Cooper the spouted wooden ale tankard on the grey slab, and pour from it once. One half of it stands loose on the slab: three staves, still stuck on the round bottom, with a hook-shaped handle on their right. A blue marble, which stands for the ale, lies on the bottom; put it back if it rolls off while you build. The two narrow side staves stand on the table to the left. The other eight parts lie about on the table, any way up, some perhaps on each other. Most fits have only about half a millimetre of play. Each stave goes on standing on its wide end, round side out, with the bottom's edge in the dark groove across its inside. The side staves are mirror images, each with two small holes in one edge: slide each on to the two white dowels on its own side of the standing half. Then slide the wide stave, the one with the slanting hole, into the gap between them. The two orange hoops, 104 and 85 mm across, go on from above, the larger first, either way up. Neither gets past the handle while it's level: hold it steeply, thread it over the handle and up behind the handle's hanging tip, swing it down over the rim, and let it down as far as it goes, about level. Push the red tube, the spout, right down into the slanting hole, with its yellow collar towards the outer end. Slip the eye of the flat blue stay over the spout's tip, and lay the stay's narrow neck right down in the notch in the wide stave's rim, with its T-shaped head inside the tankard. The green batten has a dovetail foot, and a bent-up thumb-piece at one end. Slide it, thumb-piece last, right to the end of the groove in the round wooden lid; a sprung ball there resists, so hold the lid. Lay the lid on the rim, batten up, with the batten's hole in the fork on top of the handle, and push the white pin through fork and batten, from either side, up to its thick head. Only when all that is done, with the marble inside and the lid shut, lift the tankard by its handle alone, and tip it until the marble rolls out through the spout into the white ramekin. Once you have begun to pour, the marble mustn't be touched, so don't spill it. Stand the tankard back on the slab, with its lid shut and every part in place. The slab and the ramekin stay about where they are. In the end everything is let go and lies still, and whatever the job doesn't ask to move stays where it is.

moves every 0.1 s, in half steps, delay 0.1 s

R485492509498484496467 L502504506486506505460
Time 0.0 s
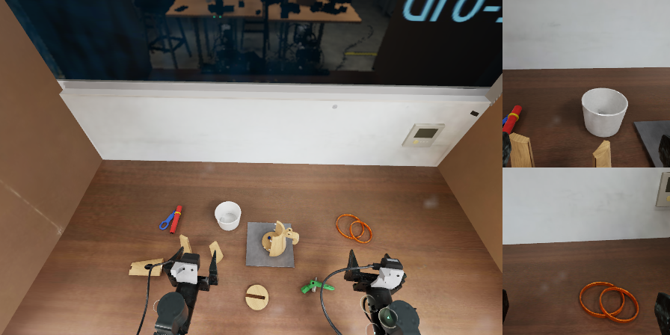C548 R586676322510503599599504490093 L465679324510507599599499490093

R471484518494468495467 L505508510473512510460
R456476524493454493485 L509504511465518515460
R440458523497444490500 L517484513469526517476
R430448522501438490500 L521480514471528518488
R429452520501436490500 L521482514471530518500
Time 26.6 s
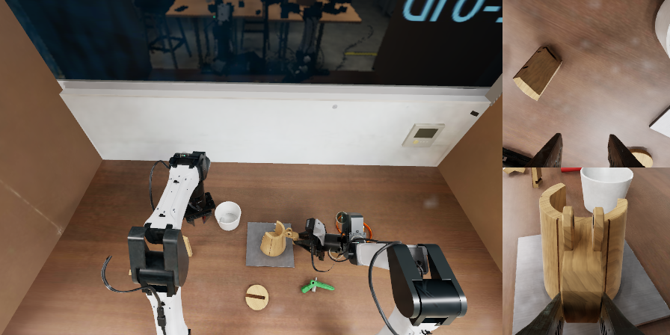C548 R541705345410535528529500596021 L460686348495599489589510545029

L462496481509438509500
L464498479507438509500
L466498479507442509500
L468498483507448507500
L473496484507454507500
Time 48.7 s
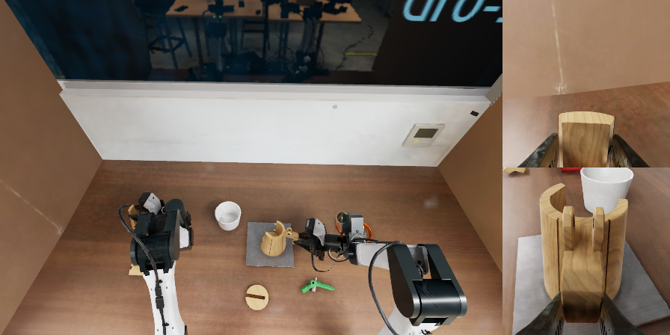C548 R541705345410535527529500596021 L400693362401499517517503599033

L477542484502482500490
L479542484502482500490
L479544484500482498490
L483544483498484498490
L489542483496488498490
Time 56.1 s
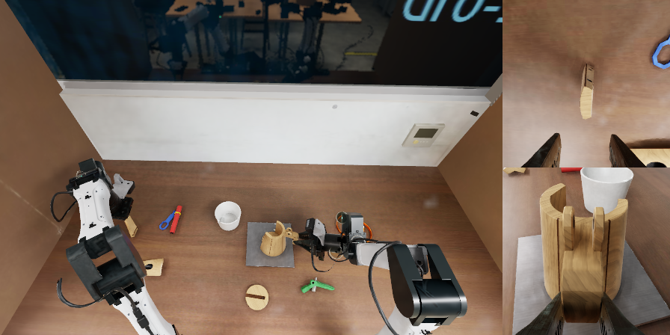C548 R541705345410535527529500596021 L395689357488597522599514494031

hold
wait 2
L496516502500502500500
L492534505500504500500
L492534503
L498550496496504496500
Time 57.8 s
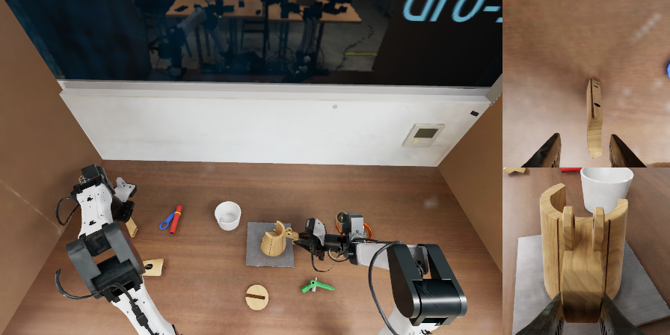C548 R541705345410535527529500596021 L393697361488596526598515491031

L507532491494500497500
L507528491
L507526491
L507526491
L507526491
L505520494
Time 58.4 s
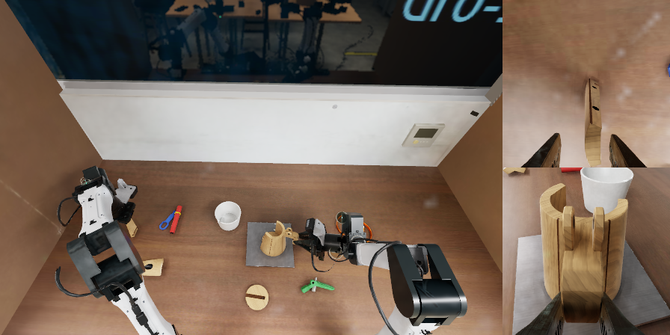C548 R541705345410535527529500596021 L393699360489596525599514490031

L504512496
L502504498
hold
hold
hold
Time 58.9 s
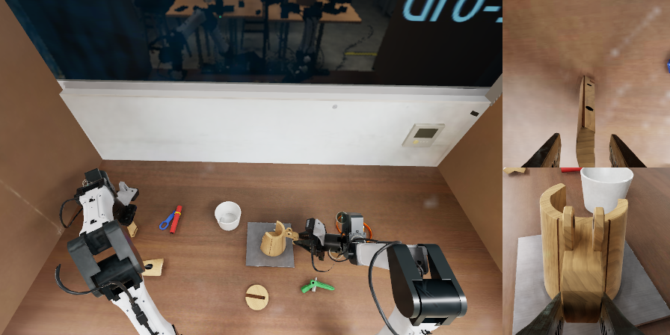C548 R541705345410535527529500596021 L393701360490597523599512490031

L498498500500498502469
L498498500500498502469
L498498498500498502490
L498498498500498500490
L506474498500502500490
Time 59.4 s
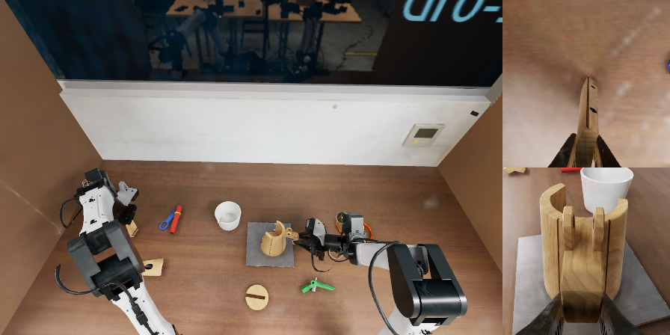C548 R541705345410535527529500596021 L393701360490597523599513490011

L514450499
L538440501502514502490
L559434511508522505490
L578428516511532507490
L591430508508536505490
L591438504506536503490
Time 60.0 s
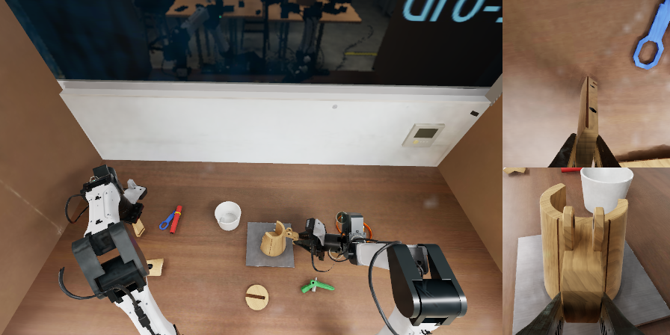C548 R541705345410535527529500596021 L403697359493597522597511481011

L592446500506536501490
L568456500506528501490
L568454500508528499490
L576454500506530499490
L594450498506534499490
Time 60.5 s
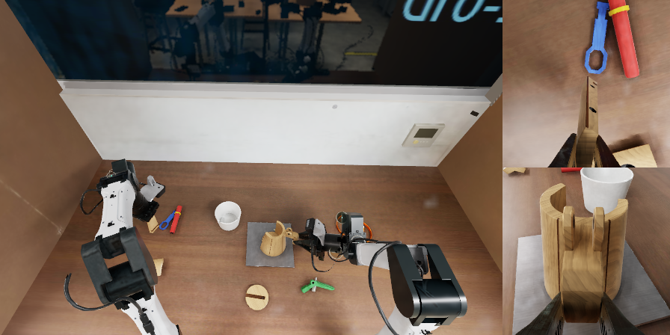C548 R541705345410535527529500596021 L415692360495597522593512465011

L574454502508528499490
L572452500508528499490
L576454498508530499490
L592452498506536498490
L574456498508528497490
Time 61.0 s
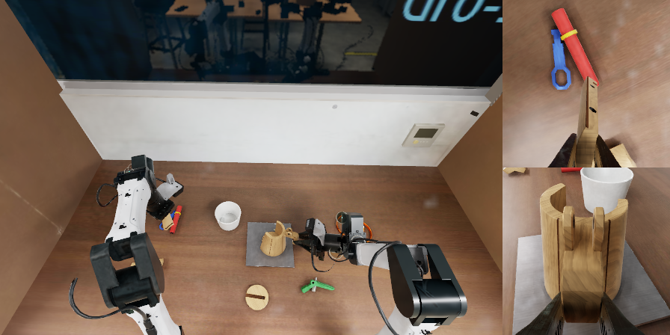C548 R541705345410535527529500596021 L432688360500597523584512448011

L572454500508528497490
L576450498508530499490
L594446498508534497490
L572446502512528497490
L569440506514528497490
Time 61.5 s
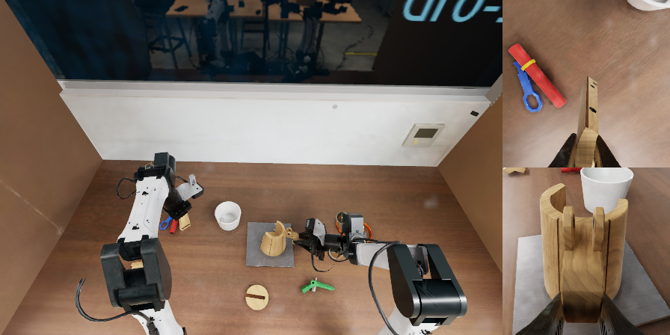C548 R541705345410535527529500596021 L447686359504598519573510433011

L575436506514530499490
L591432508514534497490
L571438508514526497490
L569440508514526497490
L575442504512528497490
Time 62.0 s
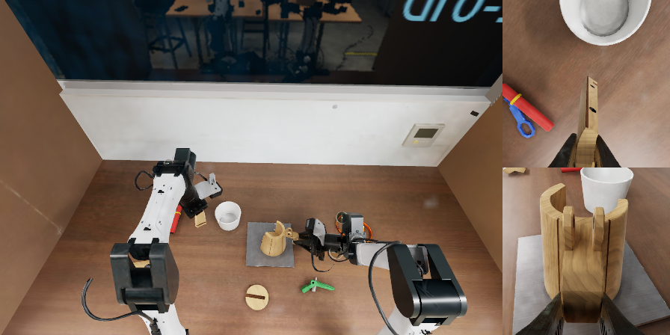C548 R541705345410535527529500596021 L460682359508598519561510422011

L593440504512536495490
L571450506510528495490
L571460506508528495490
L579470505506530496490
L597474506504536496490
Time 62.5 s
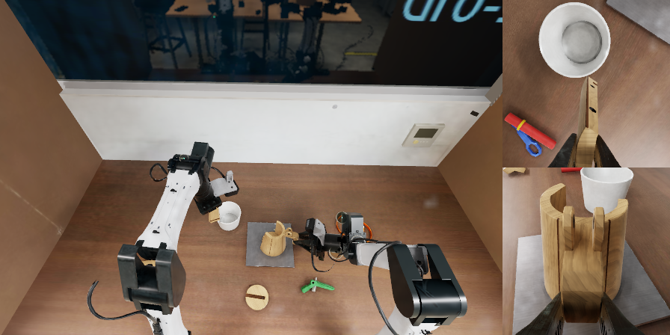C548 R541705345410535527529500596021 L474675359511597520547513413011

L573478504504526496490
L567494508504526496490
L569508510504526496490
L577516512504528496490
L577528514504528496490
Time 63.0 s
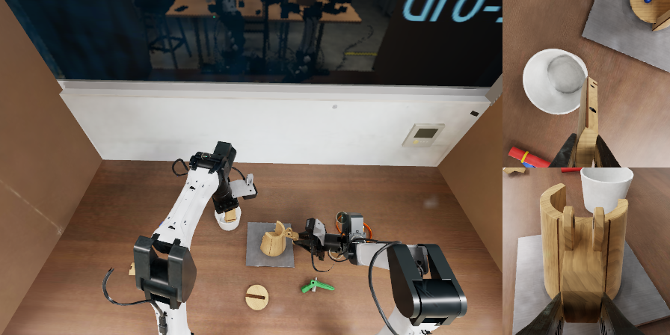C548 R541705345410535527529500596021 L488677360514597518532512406011

L571538512504526496490
L567548510502524496490
L564562503496524496490
L560564499494522497490
L554556497496520498490
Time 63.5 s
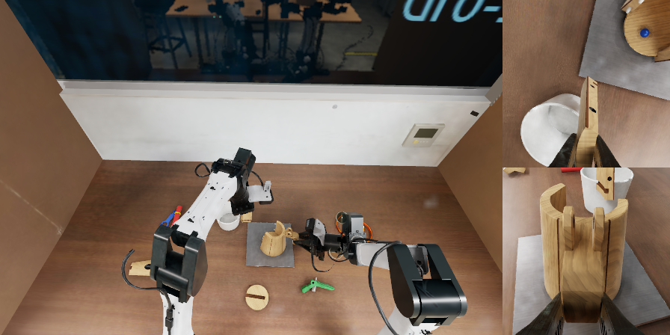C548 R541705345410535527529500596021 L501687364518597518519515403011

L546542496498518498490
L542530495498514496490
L538524493498512496490
L535522491498510496490
L533520489496508496490
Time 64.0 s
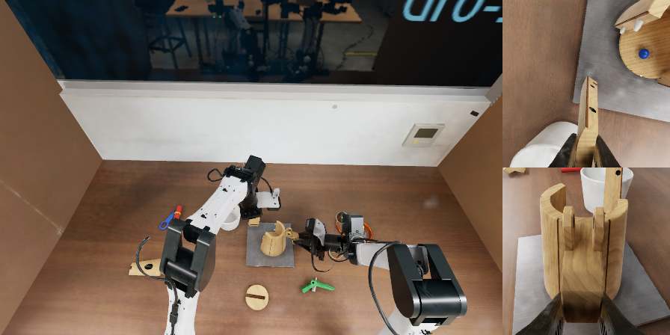C548 R541705345410535527529500596021 L507695365519597517512515402010

L529516490496508496490
L523512492498506496490
L523508492
L527506490
L529506488
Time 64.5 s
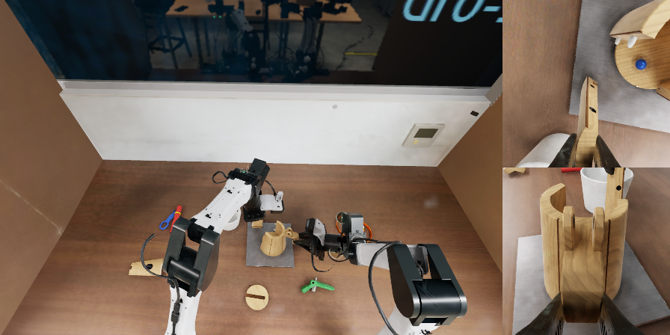C548 R541705345410535527529500596021 L510697364519597516510515402010

L527506490
L519506490
L513504493
L512504495
L512504495
L512504495
L512502495
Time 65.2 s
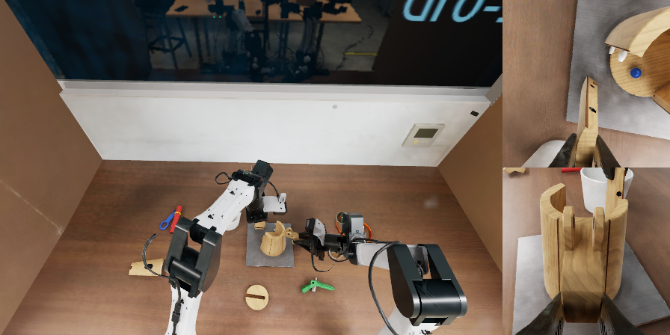C548 R541705345410535527529500596021 L512698364519597516509515401010

L510500495
L506498498
hold
hold
hold
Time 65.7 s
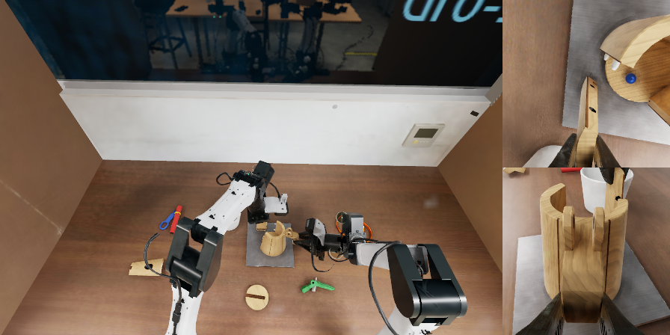C548 R541705345410535527529500596021 L514698363521597515509513401010

hold
L502500500500496500490
L504502498500494500490
L506506496500492498490
L503508492500490498490
L501506490500490500490
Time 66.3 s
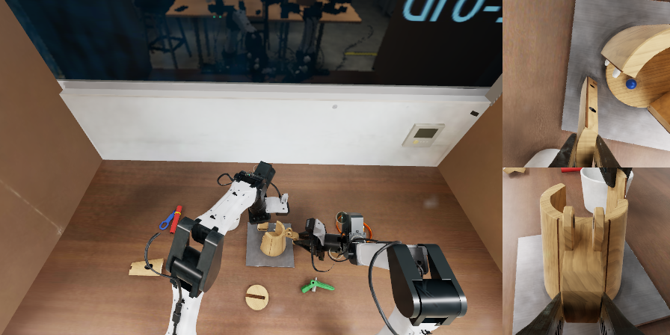C548 R541705345410535527529500596021 L515699363521596515511513402010

L501500490500490498490
L503502490500490500490
L505504488500490500490
L509506485500492500490
L511506483
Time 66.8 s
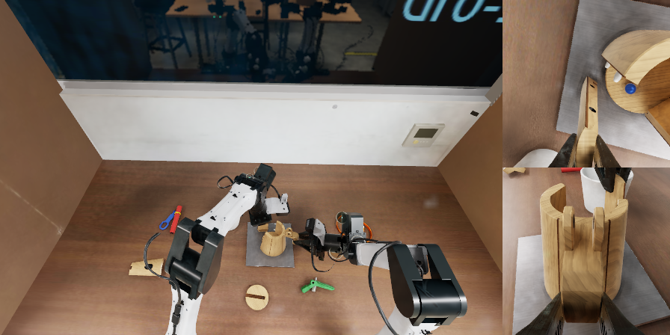C548 R541705345410535527529500596021 L515700362521596517518514403010

L515506483
L519506482
L521502484
L519500486
L517500489
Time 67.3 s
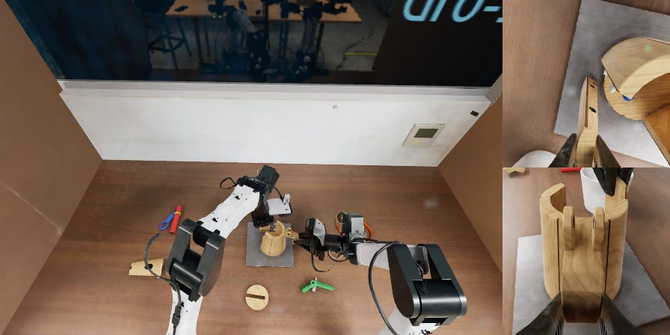C548 R541705345410535527529500596021 L517700362520596519521515403010

L517500489
L509500493
L504500496
L504500498
L504500500
L504500500
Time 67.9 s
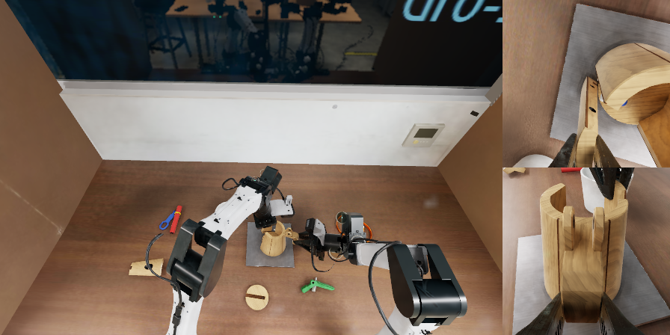C548 R541705345410535527529500596021 L518700361521596518520514403010

L504500500
hold
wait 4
L504498498
L504496498
L506498498
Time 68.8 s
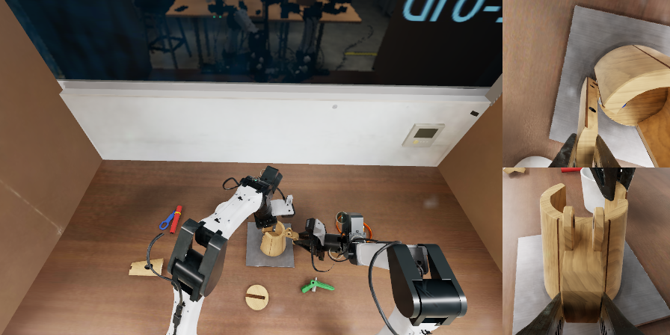C548 R541705345410535527529500596021 L519700361521596518520514403010

L506498499
hold
hold
hold
L496498502
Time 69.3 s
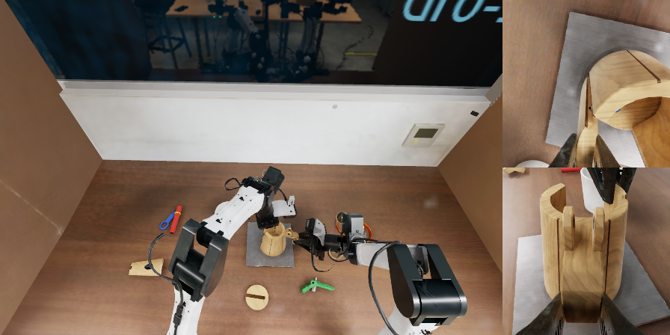C548 R541705345410535527529500596021 L520700360522596517519513403010

L496498502
L496498502
L496498502
L496498502
L496498502
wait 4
L500498500500498500490
L504498500498498498490
L506498499
L508498499
L510498499
L512498499
L512498497502502496490
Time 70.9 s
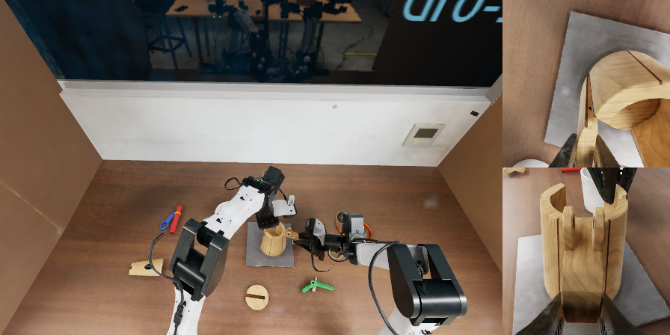C548 R541705345410535527529500596021 L520700360521596517521512403010

L512498497503502494490
L510500497505502494490
L512500495509502491490
L512500495503502494490
L512500495498502494490
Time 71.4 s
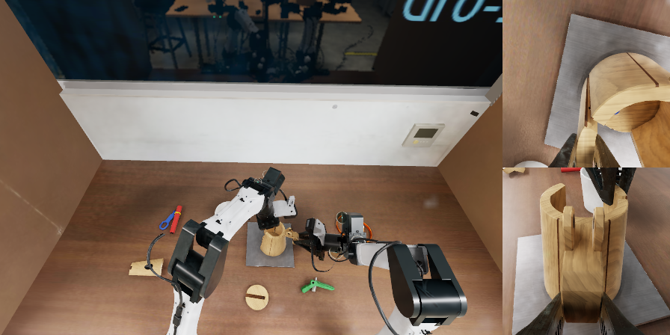C548 R541705345410535528529500596021 L521700360522596518521514403010

L512500495494502495490
L514498495492502495490
L514498497494502495490
L516498497497502492490
L516500497499502490490
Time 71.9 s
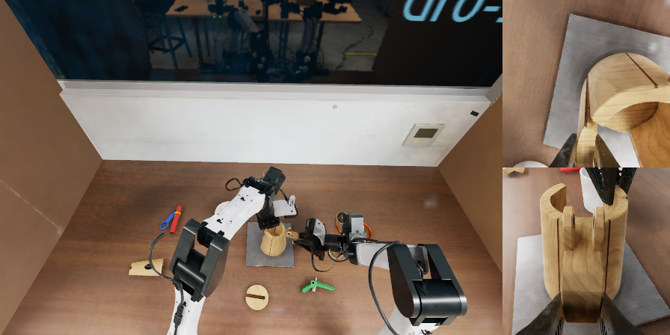C548 R541705345410535528530500596021 L521700360522596517521512403010

L516500495501502490490
L516500495501502490490
L513500493501502490490
L513500493499502490490
L515500493499504490490
L516500495499504490490
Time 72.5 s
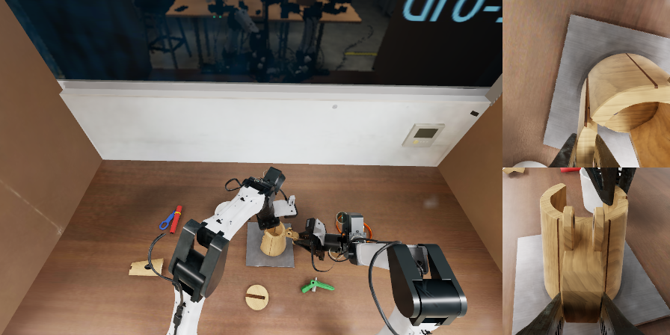C548 R541705345411535528530500596021 L521700360522596518522513403010

L514500495499504492490
L514500495499504492490
L513500493499504492490
L514500495499504492490
L514500495497504492490
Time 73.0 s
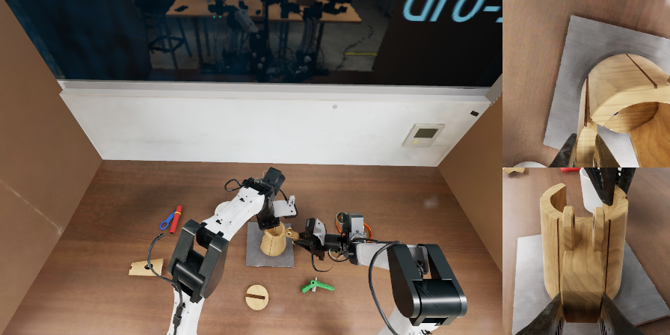C548 R541705345411535528530500596021 L521700360522596518522513403010

L514500495497504492490
L514500495497504492490
L514500495497504492490
L509500493
L507500493
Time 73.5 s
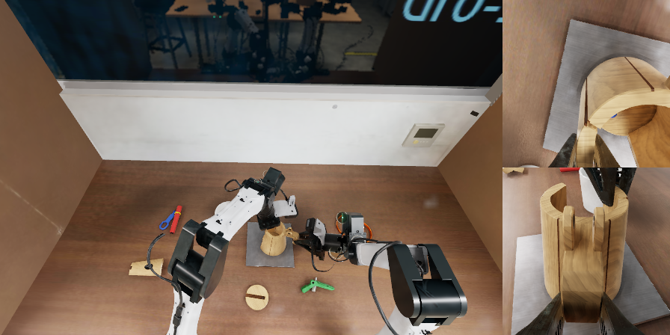C548 R541705345411535528530500595021 L522700360524595518522513403010

L507500493
L505500494
L505500494
L505500494
L505500494
L506500496
L506500496
L505500494
L506500496
L506500496
L505500494
L505500494494502499490
L503500494492502499490
L506500496490502497490
L508500497494502497490
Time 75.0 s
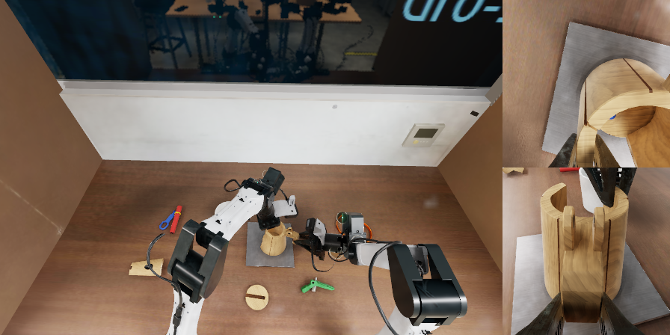C548 R541705345411535528530500595021 L522700360525595517522512403010

L508500501500502496490
L510500503504500496490
L510502503505500494490
L508500499506500496490
L508502497502498500490
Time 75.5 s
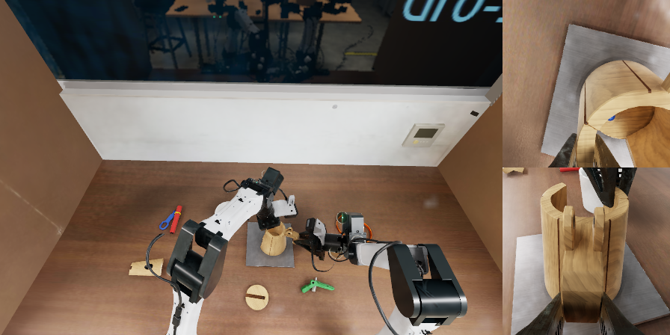C548 R541705345411535528530500595021 L522700360527595518522512403010

L505500494
L505500492498498502490
L508500495496498502490
L508500497492498503490
L508500501490498503490
L508500503488498501490
L506500501494496502490
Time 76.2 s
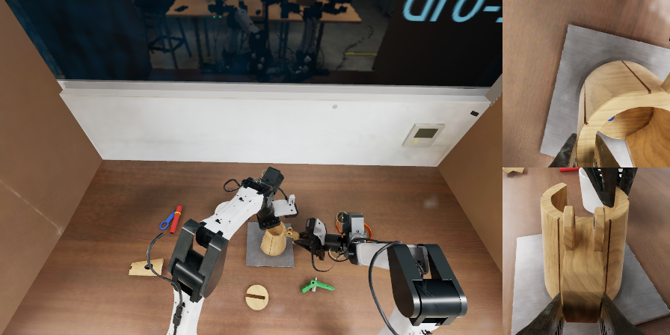C548 R541705345411535528530500595021 L522700360527595516522510403010

L504500500498494504490
L502500498503492508490
L498500498505490510490
L498500498505490510490
L498500498505490510490
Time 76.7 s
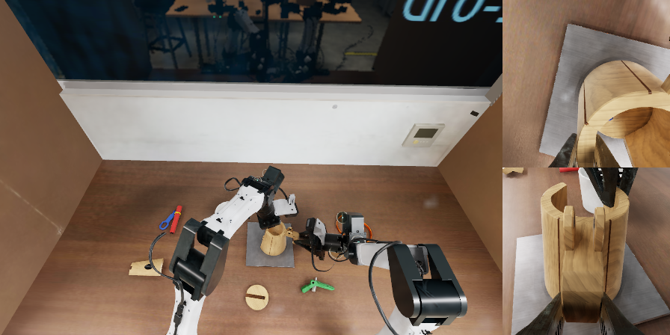C548 R541705345411535528530500595021 L522700360526595515522509403010

L498500498505492510490
L498500498505494510490
L498500498505494510490
L498500498505494510520
L498500498505494510520
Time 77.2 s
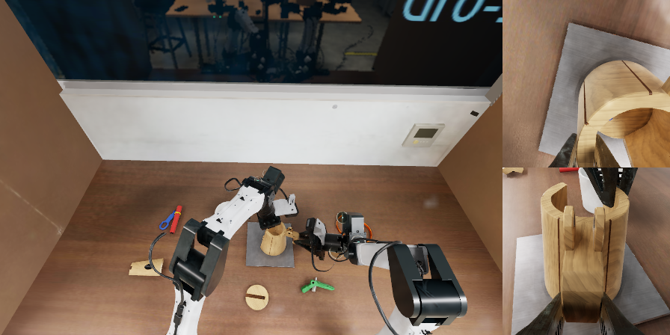C548 R541705345411535528530500595021 L523700360526595516524510403012

L496500498503494510515
R506500503 L476500506503492512500
R506500503 L473500512505492510500
R506500503 L475500512505494510500
R506500503 L479500510503496508500
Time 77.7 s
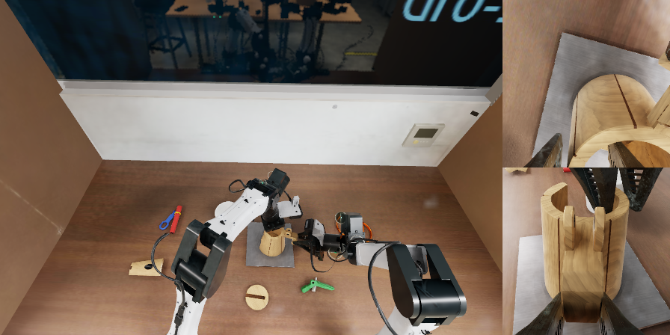C548 R540705345410535527528499596021 L525700358525595517524510404029

R506500503 L484498505502498506500
L488474501
L488450495
L484430499504498498500
L485412509507496491500
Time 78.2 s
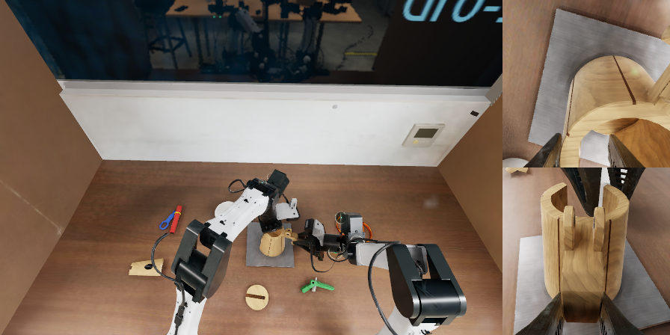C548 R540705344410535527528499596021 L521700356518597514525509404029

L468424521505482490500
L452444530501470490500
L439466533495458488500
L434474532491454489500
L434478528491452487500
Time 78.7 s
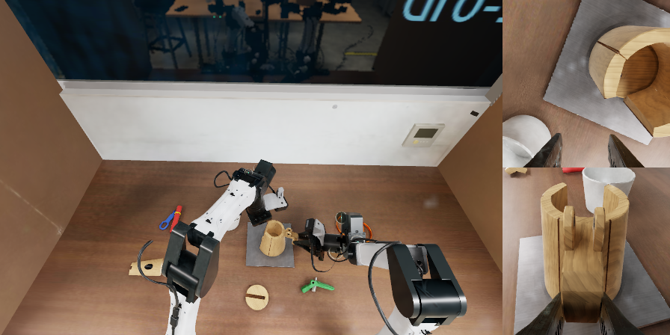C548 R540705345410535527529500596021 L510693359515598514541506409029

L438478527491452487500
L440482521491452487540
L444484521491452487540
L443486517491452487520
L441488515489452487500
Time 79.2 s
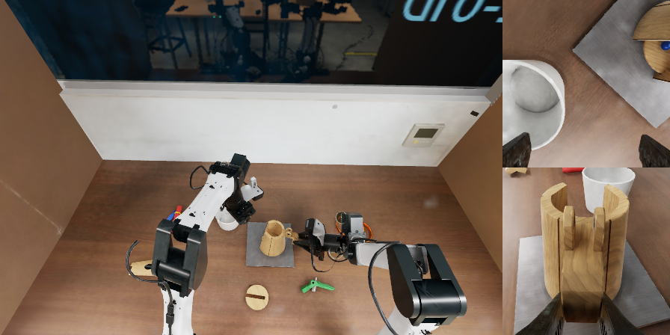C548 R540705345410535527529500596021 L493693362513599510568498427068

L439490513489452487500
L439490515489452487500
L441494513489452487500
L443498511489452487500
L442504507487450487500
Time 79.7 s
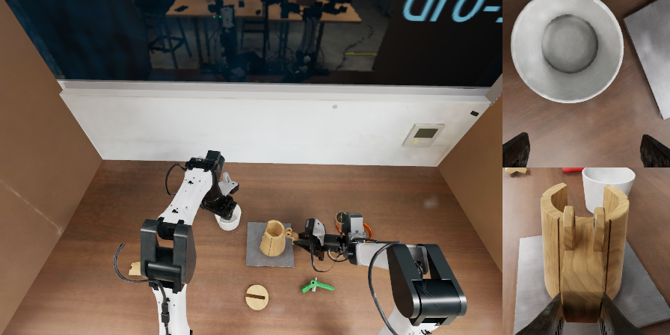C548 R540705345410535527529500596021 L476693362513599506588491454069

L442508505487450487500
L442512503487450487500
L442514499485450487500
L441518493483450487500
L443522491481450488500
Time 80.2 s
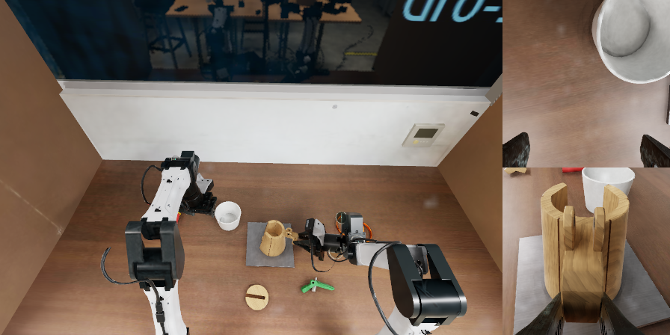C548 R540705345410535527529500596021 L461693361516599503598485487069

L445522487483450487500
L447524486483450487500
L446524480483450485500
L448528476479450486500
L449532472479450486500
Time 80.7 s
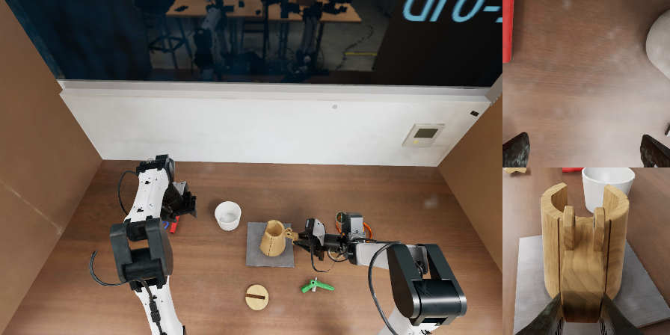C548 R540705345410535527529500596021 L446695357519598500596482521069

L451534472481450486500
L453532470481448484500
L453530470481448484500
L457530469481450484500
L459532467481450484500
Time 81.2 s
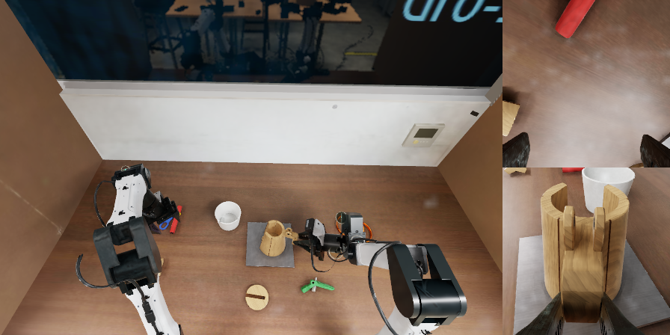C548 R540705345410535527529500596021 L433698351524597497582481554069

L461534465481450484500
L463534463481450484500
L465534463481450484500
L465532463481450484500
L467532463482450481500
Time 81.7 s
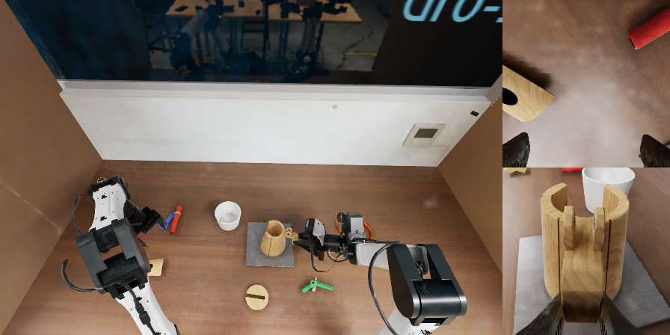C548 R540705345410535527529500596021 L422702343530595496559485579069

L467532463482450481500
L469532462482450481500
L471532462482450481500
L488526475487464483500
L490526477487468485500
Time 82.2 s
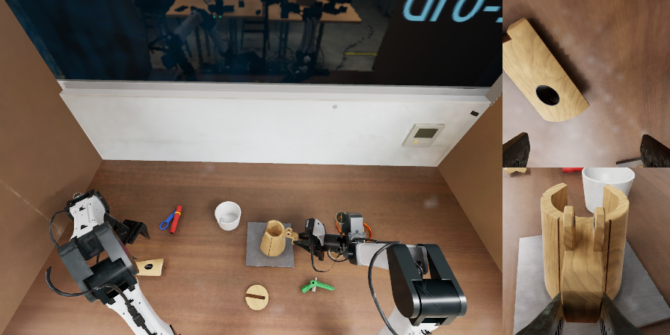C548 R540705345410535527529500596021 L413706334536593498530491595069

L490524477489468485500
L492526475489468483500
L495522482491476485500
L497520486493480487500
L501518488495482488500
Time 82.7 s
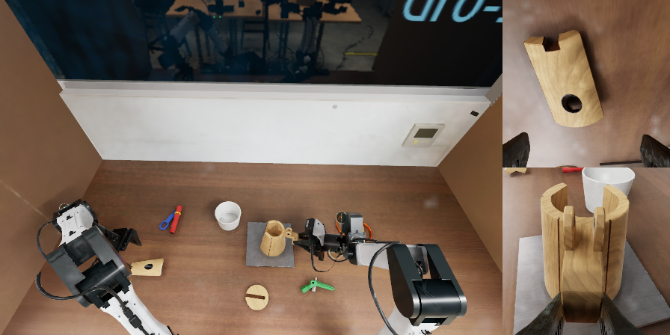C548 R540705345410535527529500596021 L409708329540591499512496599069

L501518490495482488500
L497518488495482488500
L495516492495482488500
L495518492495484488500
L497518492495486488500
